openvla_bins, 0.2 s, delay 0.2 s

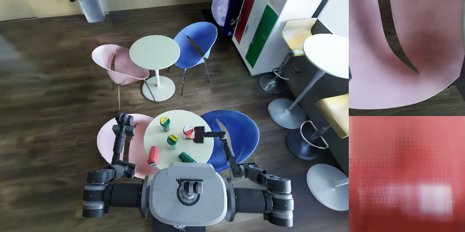R 114 161 1561, -94 6 33, -14 84 -53, 71. L -366 163 1421, -3 56 83, 100 5 0, 80. Camera 1456, 0 -53 -85

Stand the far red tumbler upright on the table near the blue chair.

128 128 128 128 126 127 116 128 128 128 128 128 128 255
